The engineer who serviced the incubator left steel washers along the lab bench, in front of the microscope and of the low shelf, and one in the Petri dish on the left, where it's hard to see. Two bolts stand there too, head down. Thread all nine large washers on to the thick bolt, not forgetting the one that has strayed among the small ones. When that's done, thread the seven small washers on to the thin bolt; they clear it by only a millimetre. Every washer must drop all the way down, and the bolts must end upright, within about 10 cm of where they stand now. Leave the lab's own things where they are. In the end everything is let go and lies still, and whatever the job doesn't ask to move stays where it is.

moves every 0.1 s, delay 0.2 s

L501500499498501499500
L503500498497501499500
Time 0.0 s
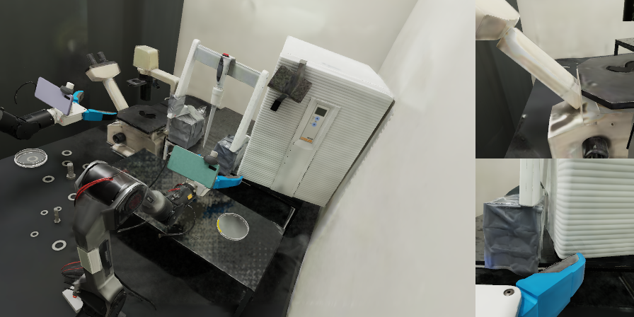C533 R528641446542507590591501457157 L397641506539500592592509461157

L505499495493502498500
L507493492492503496500
L511489487489504494489
L515488483487505493489
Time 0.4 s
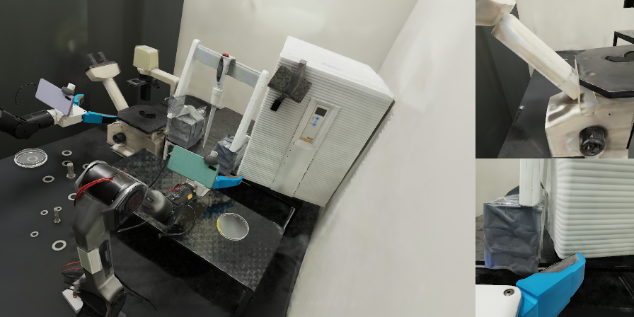C533 R528641446542507590591501457157 L398645504541508591591506459157

L519493477483506494479
L520497472481506494484
L520502468479506495473
L519505466479505496480
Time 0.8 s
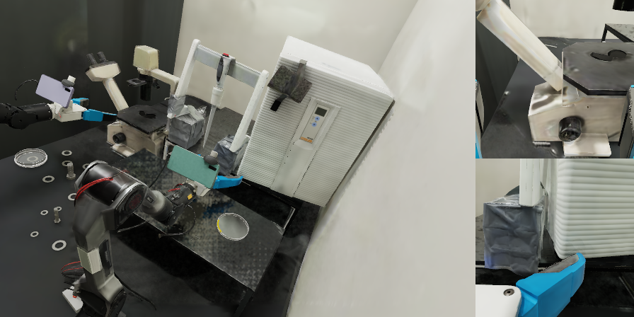C533 R528641446542507590591501457157 L402644498546521586589492455131

L518509464478504497469
L518511462478504498478
L516512460477502497470
L515513459477501498480
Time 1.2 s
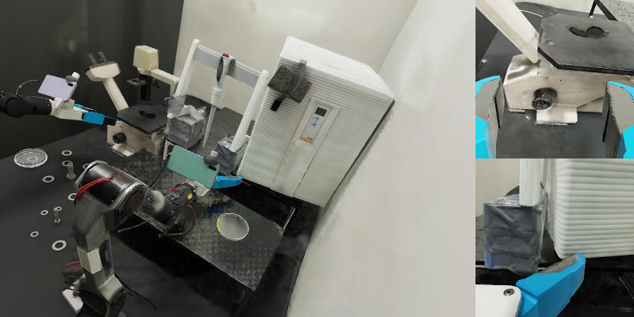C533 R528641446542507590591501457157 L408649488550541576586480454091

L509507471485500499490
L507508472486500500483
L508509469485500501484
L508506473488500500492
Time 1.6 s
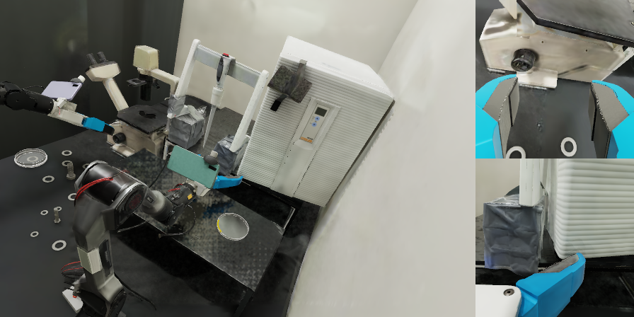C533 R528641446542507590591501457157 L411655478551555566586470459068

L507509470486499501490
L507514468485499503490
L506512472486499503495
L504516470486498504500
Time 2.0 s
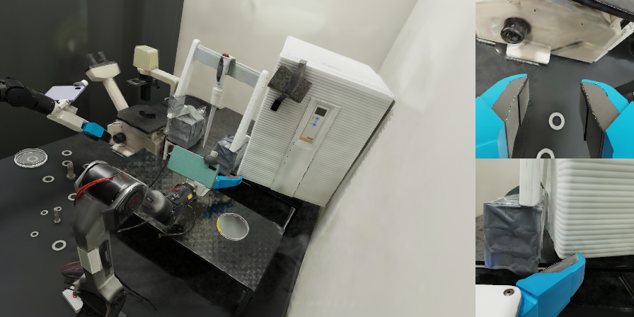C533 R528641446542507590591501457157 L413658469549565557587466464049

L503520467484498505500
L503518470486498504500
L501519468486497506500
L500520465485497507500
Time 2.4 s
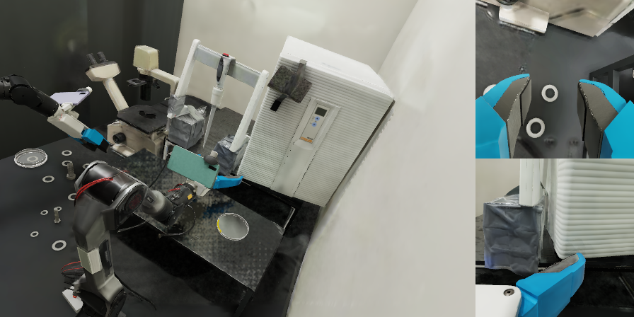C533 R528641446542507590591501457157 L414665458544577546589466471047

L500518468487497507500
L497520467487496508500
L495521465487496509500
L495518468488496509500
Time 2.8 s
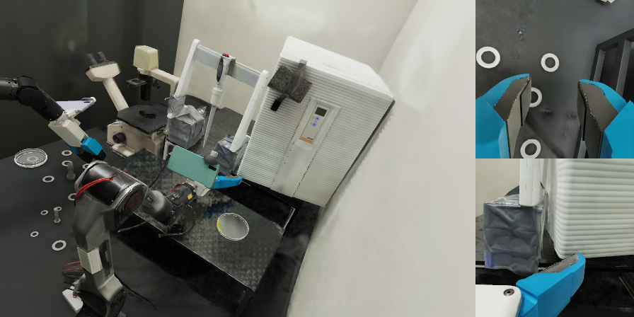C533 R528641446542507590591501457157 L414671447537586535592469478047

L492519467488495510500
L490518468489495510500
L490517470491495510500
L489515474492496509500
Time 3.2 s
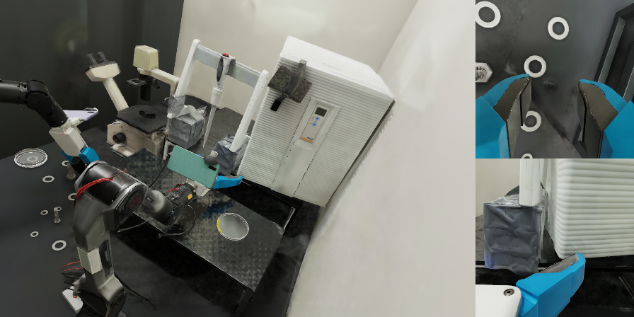C533 R528641446542507590591501457157 L413677437527593525596476486047

L490511479494496508500
L491508483495496507500
L493506486497497506500
L494505489497498505500
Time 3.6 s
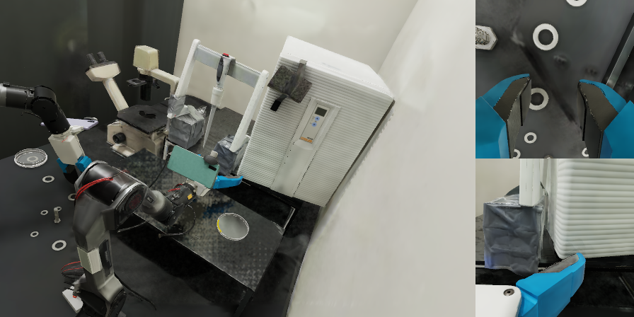C533 R528641446542507590591501457157 L410681430518597519598484491047

L494504491498498504500
L494503492498498504500
L494503491498498504500
L493504490498498504500
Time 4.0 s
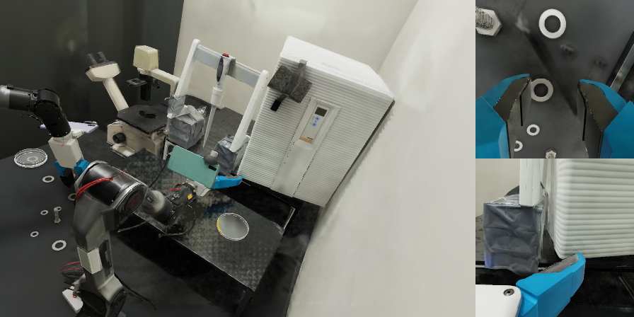C533 R528641446542507590591501457157 L409683428514598517599487493047

L494503492498498504500
L495502494499499503500
L496501496
L497500498
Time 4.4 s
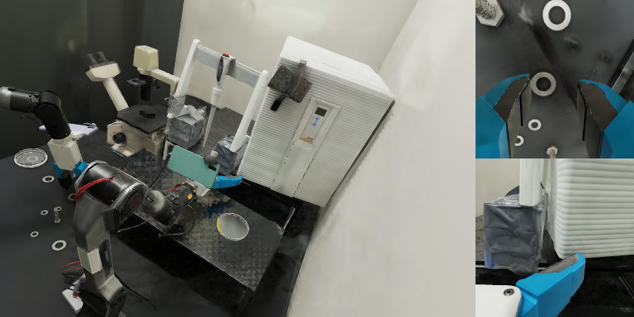C533 R528641446542507590591501457157 L408684425511598516599490494047

L497500498
L497500498
L498499498
hold
hold
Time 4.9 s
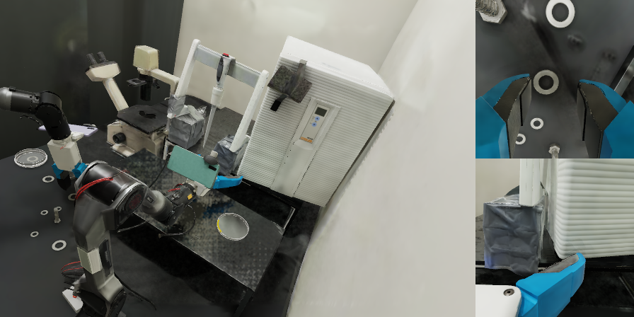C533 R528641446542507590591501457157 L407684425510598515599491494047

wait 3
L499504500499500501500
L497508500498499502500
L496511499497499503500
L496512500497499503500
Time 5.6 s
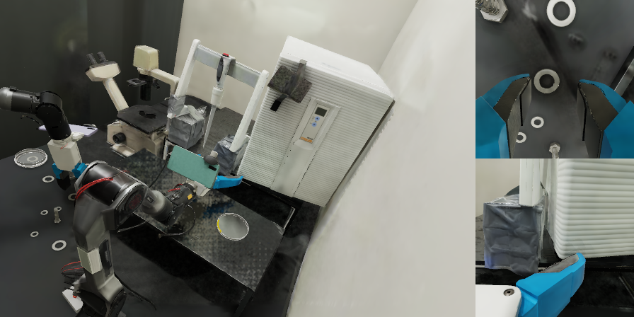C533 R528641446542507590591501457157 L407685425508599515600492495047

L496512499497500503500
L496512499497500503500
L497512498497500504500
L498512498496500504500
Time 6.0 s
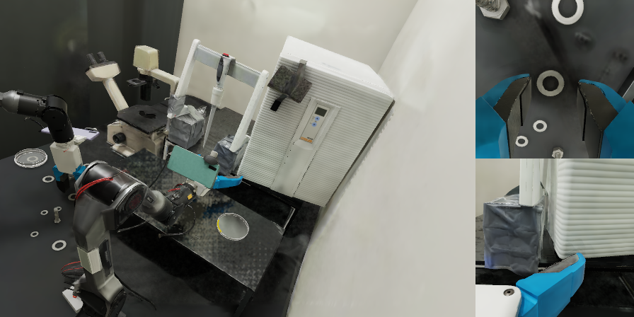C533 R528641446542507590591501457157 L406688425504599513600496495047

L499509498497500503500
L499506499
L499505499
L499505499
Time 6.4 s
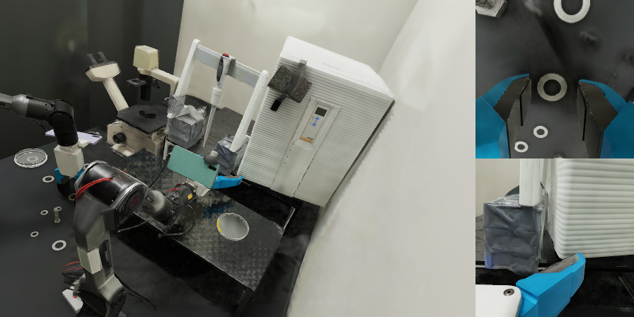C533 R528641446542507590591501457157 L406691425501599511600499495047

L499506499
L498507499
L498508499
L499508499
L500507499
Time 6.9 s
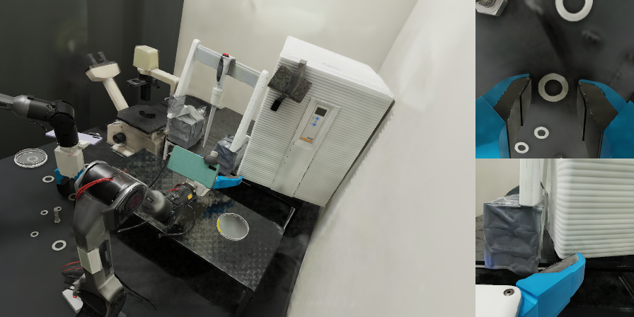C533 R528641446542507590591501457157 L405692425500599510600500495047

L500506500
L500504500
L500504500
L500504500
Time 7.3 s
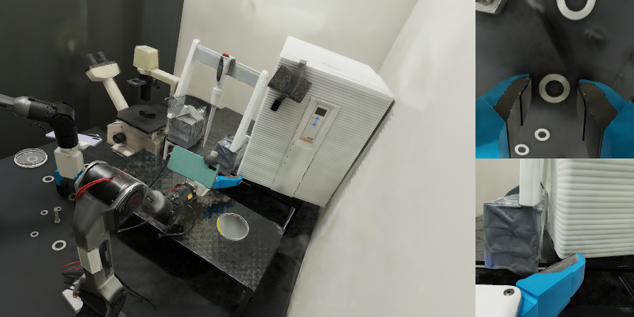C533 R528641446542507590591501457157 L405693424500599510600500495047

L500504500
L500504499
L501504499
L501503499
L500503499
L500503500
L500503500
L500503500
L501503499
L501503499
L501504499499500500491
L500504499499500500491
L501504500500500500489
L503504500500499499494
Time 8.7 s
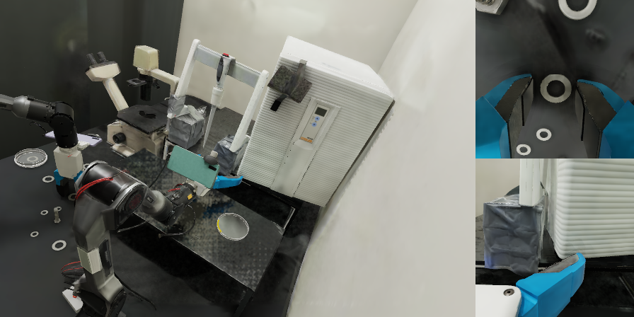C533 R528641446542507590591501457157 L404693424500600510600501495039

L504504500
L505504500
L504504500
L504504500
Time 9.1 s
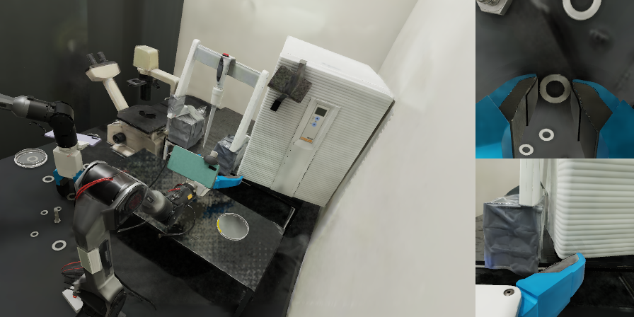C533 R528641446542507590591501457157 L404693425500600510600501495033

L504504500500499499493
L504504500500499499493
L505504500500500499490
L505504500500500499491
L505501500500500499491
L505499500
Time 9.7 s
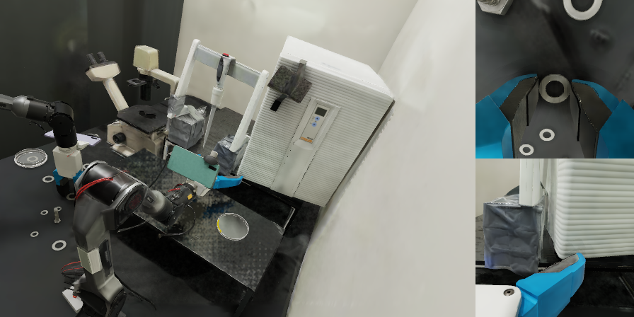C533 R528641446542507590591501457157 L404693425500600510600501495032

L504495500501500498490
L504491501
L500484503504500496490
L496476505507500494490
L489468508510500491490
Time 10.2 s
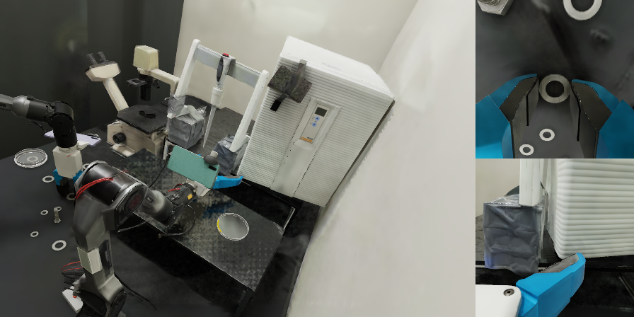C533 R528641446542507590591501457157 L404693425500600510600501495031

L482465512513501490490
L477465515516501489490
L474466518518501488490
L474470519517501489490
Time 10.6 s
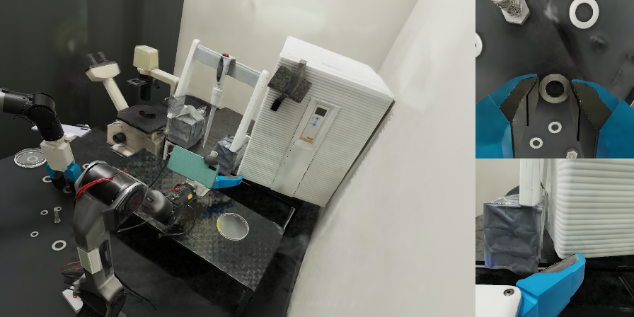C533 R528641446542507590591501457157 L399684426510597521599491493031

L478474518515501490490
L482478516512500492490
L489483512509500494490
L491485511507501495490
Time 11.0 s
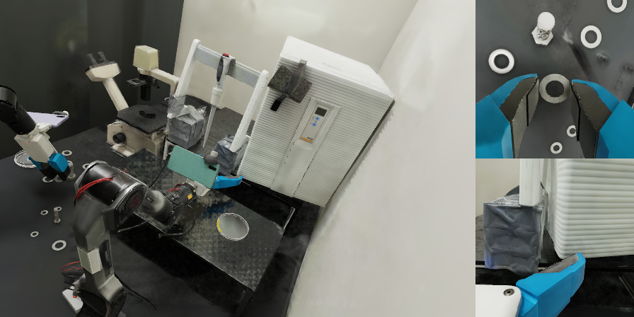C533 R528641446542507590591501457157 L391678430519592534598483491031

L492487511506501496490
L492488510506501496490
L493489508505500496490
L495489506504500497490
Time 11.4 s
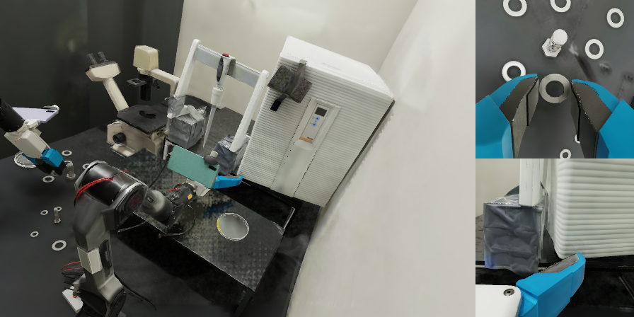C533 R528641446542507590591501457157 L387676433523589539597479489031

L495490506503500497490
L496490506503501497490
L496491506503501497490
L498492504502501498490
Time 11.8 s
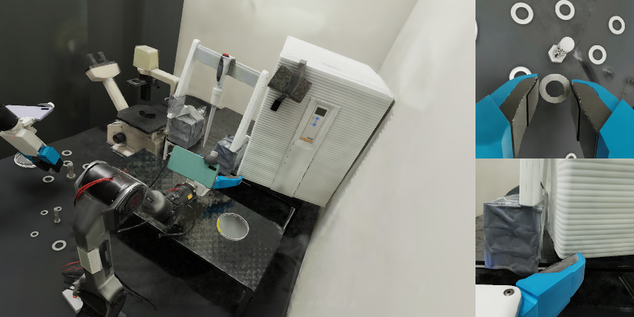C533 R528641446542507590591501457157 L385675434524587542597478489031

L501492503
L502492502
L503491502
L502491502
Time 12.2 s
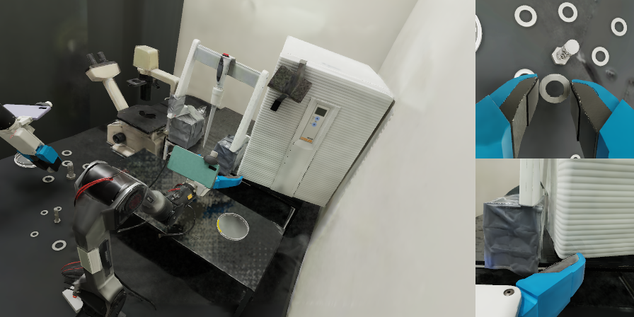C533 R528641446542507590591501457157 L383675435525587542597478488031

L502491502
L502492502
L502493502
L501495502
L501497501
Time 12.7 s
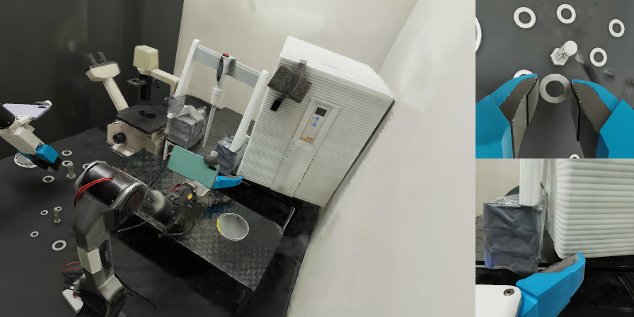C533 R528641446542507590591501457157 L384674435526587543597477488031

hold
hold
hold
hold
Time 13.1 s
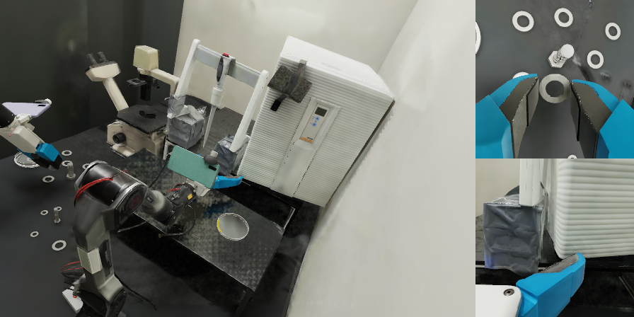C533 R528641446542507590591501457157 L384673436527586543596476488031

L504502508
L508503517
L513504523
L516506524
L513505517
L511506514
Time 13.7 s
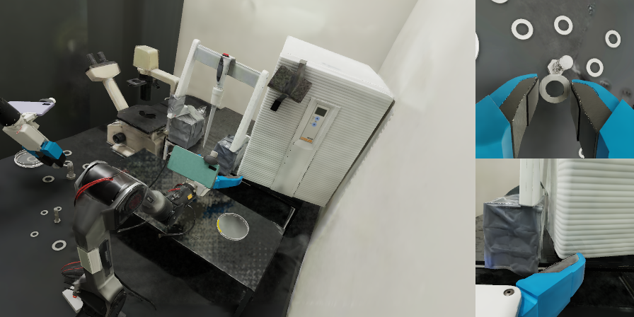C533 R528641446542507590591501457157 L386673440526586543597476489031

L510506512
L509506510
L508506508
L507506508
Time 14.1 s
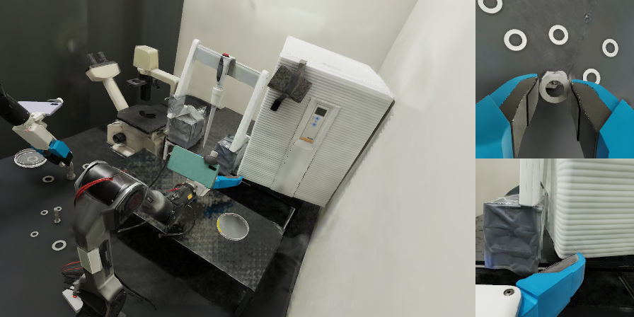C533 R528641446542507590591501457157 L389675445526586543596476488031

L506505506
L505506505
L505506504
L504507503497500503490
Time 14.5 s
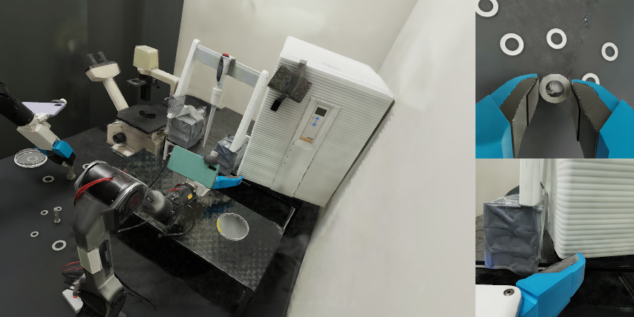C533 R528641446542507590591501457157 L390676447526586543596476488031

L503509502493500506490
L501510500487499510490
L499511498483499513490
L498510496487500510490
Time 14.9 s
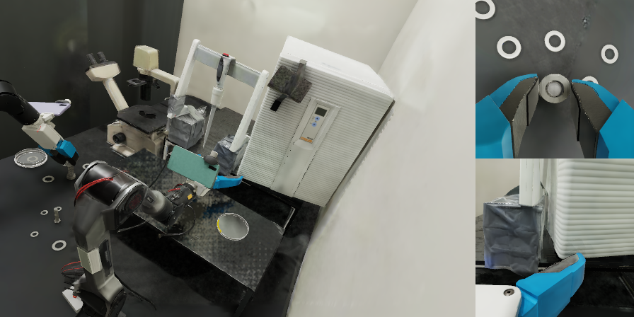C533 R528641446542507590591501457157 L391676448524588541597479489031

L497509495492501506490
L496508495496500503490
L497506496497500502490
L498506497498500502490
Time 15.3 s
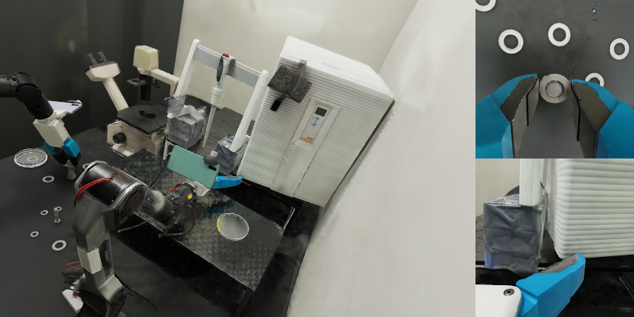C533 R528641446542507590591501457157 L392677448516594530599486492031

L498505498
L498505498
L499503498
L499502499
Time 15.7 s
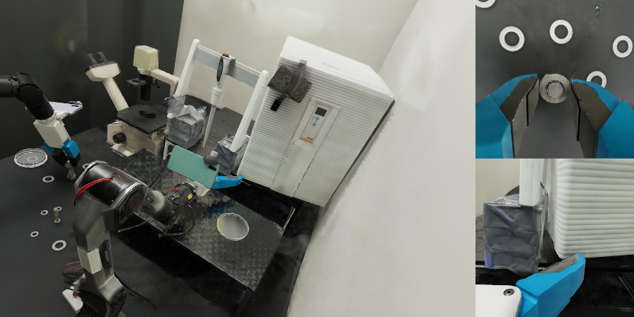C533 R528641446542507590591501457157 L391678448515594529599486492031

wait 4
L499501499496500503490
L499503499493500506490
L499504499494500505490
L499506499496500503490
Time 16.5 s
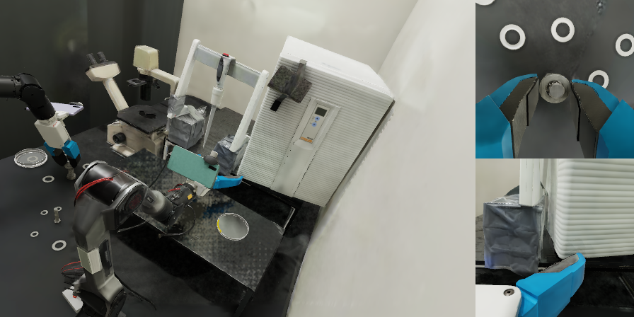C533 R528641446542507590591501457157 L391679448513595527599488492031

L499508500
L500510500
L500510500
L500511500
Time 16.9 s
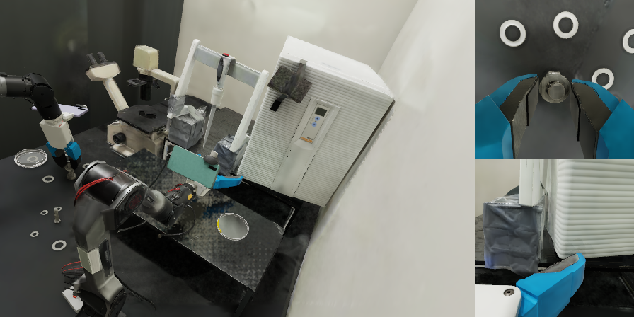C533 R528641446542507590591501457157 L391681448509597523599492492031

L500508501500500499514
L501506501
L501503501500500499510
L501502501
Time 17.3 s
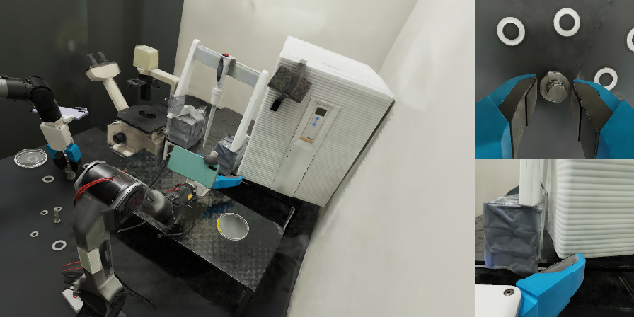C533 R528641446542507590591501457157 L391683448509597522599492492044

L501500499
L501499497
L501496492500501500500
L500492487
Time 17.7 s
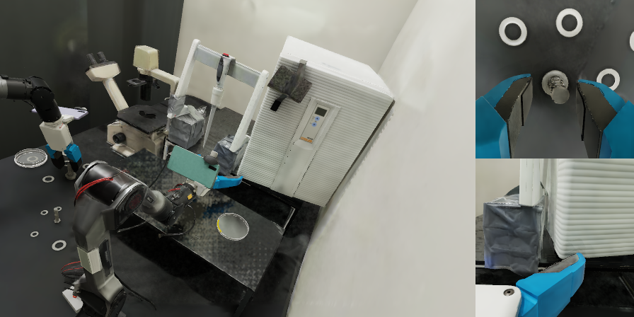C533 R528641446542507590591501457157 L391683448509597522599492493044

L498489479500503500500
L496486473501504499500
L489490465500506500500
L484493459500508501500
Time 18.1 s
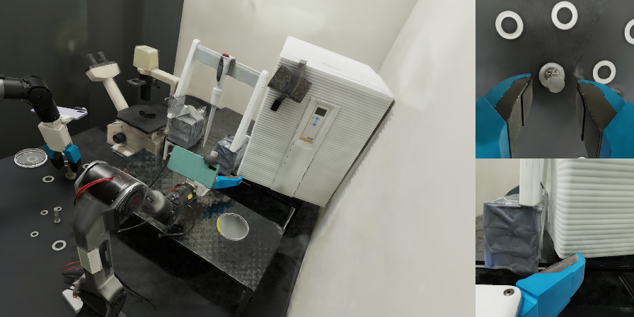C533 R528641446542507590591501457157 L391681444510597522599492490044

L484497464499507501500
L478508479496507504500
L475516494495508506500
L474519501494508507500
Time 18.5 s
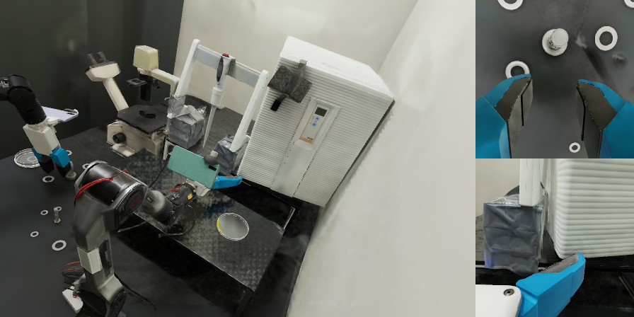C533 R528641446542507590591501457157 L387679433511597521598493482044

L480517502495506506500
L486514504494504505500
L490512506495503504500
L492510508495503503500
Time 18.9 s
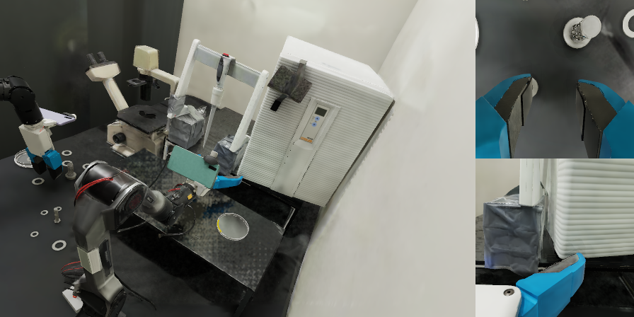C533 R528641446542507590591501457157 L380684435506598516597498476044

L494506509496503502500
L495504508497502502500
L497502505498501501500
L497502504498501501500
